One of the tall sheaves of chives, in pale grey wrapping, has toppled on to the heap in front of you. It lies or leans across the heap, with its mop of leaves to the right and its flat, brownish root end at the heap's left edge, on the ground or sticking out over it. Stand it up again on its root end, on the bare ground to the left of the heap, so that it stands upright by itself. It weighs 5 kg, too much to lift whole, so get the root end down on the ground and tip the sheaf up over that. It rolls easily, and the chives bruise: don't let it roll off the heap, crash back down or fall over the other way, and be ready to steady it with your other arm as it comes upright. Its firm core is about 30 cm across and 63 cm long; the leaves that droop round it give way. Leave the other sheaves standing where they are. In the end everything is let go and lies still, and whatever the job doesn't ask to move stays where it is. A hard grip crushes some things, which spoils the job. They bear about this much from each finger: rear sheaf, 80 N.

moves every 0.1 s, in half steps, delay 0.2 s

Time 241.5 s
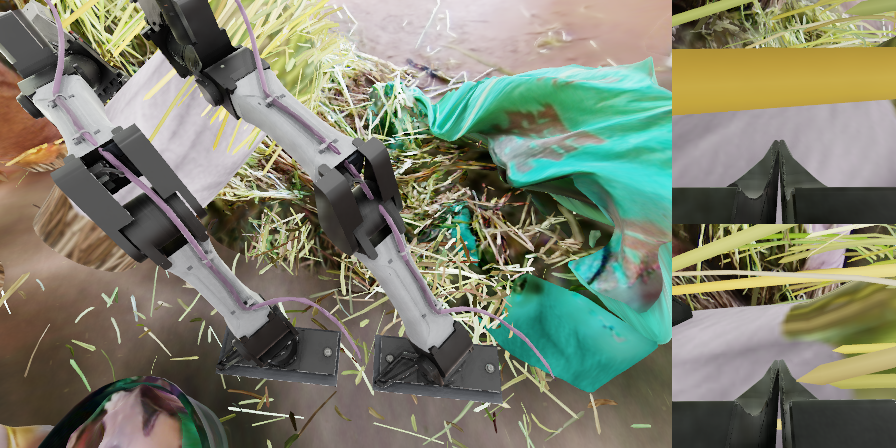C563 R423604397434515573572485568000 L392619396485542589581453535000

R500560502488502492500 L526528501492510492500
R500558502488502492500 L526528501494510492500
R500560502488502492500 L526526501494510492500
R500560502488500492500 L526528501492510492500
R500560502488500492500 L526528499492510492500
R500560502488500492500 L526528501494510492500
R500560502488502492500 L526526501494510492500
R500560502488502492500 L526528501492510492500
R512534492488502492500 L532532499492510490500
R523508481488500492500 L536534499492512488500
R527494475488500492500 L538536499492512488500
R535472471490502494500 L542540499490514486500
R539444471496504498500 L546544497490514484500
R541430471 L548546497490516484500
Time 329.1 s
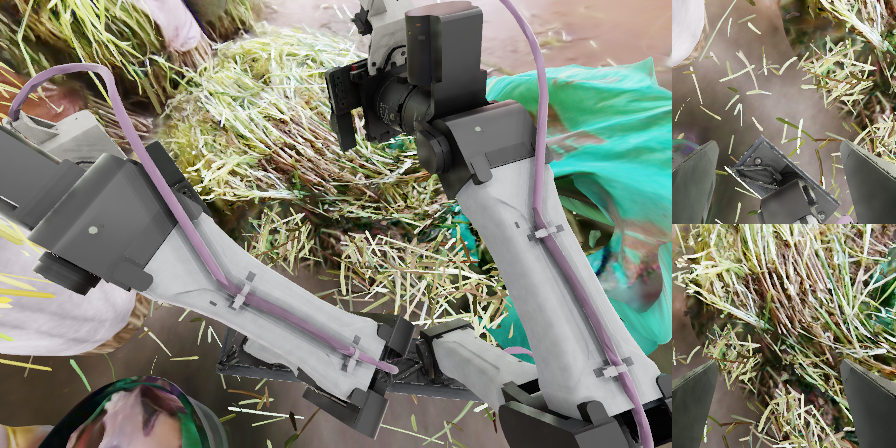C563 R504599349453544576587508549087 L438604304462573557580495559086

R500496502
R500496502
R500496502
R500496500
R500494500
R500496500
R500496500
R500494500
R500496500
R500496500
R500496500
R500496500
R500496500
R500496500
R500496500
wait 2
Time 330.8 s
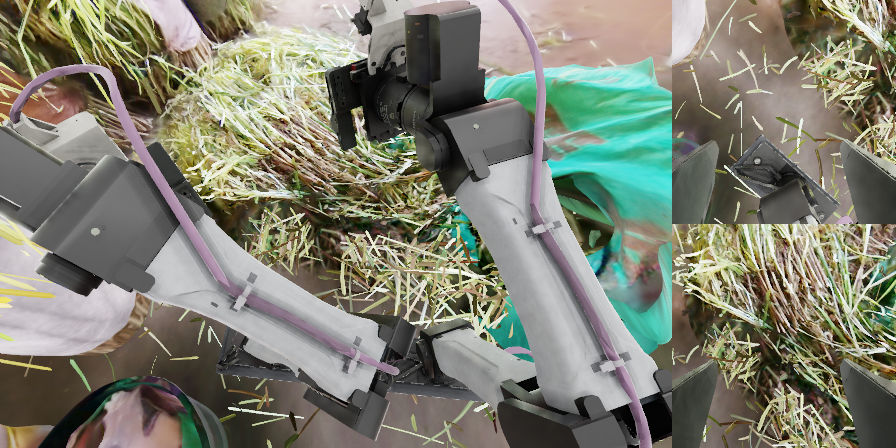C563 R505599349453544576587508549087 L438604304462573557580495560086

hold
hold
hold
hold
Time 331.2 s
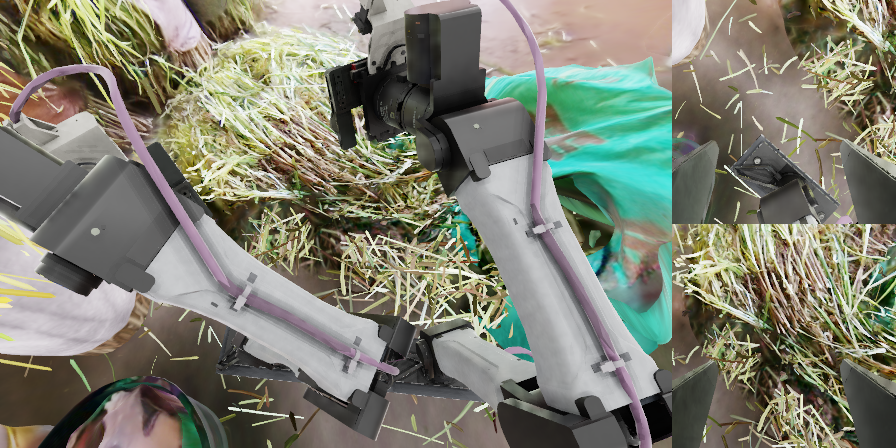C563 R505599349453544576587508549087 L438604304462573557580495560086

hold
hold
hold
hold
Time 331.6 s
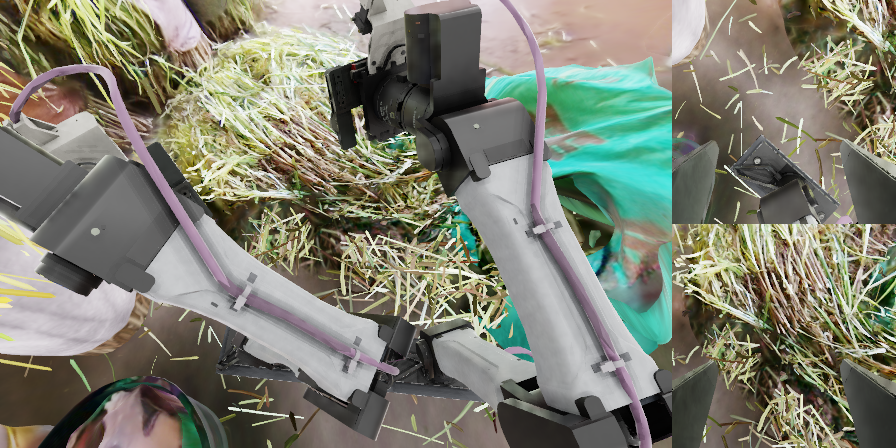C563 R505599349453544576587508549087 L438604304462573557580495560086

hold
hold
hold
hold
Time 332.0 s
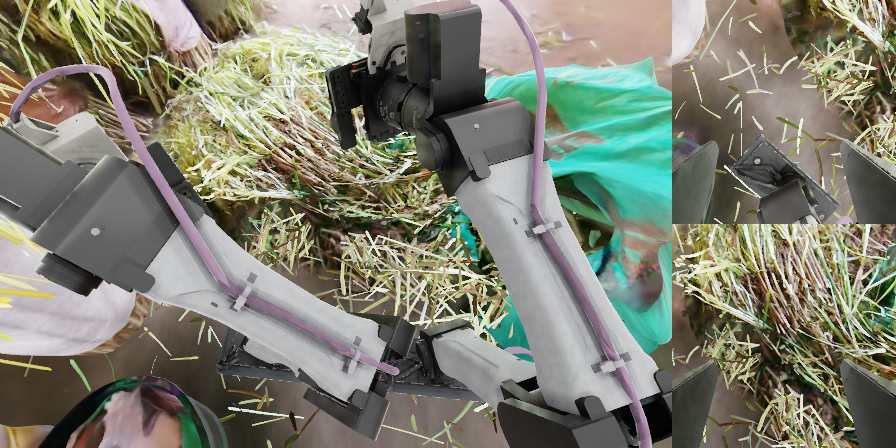C563 R505599349453544576587508549087 L438604304462573557580495560086

done
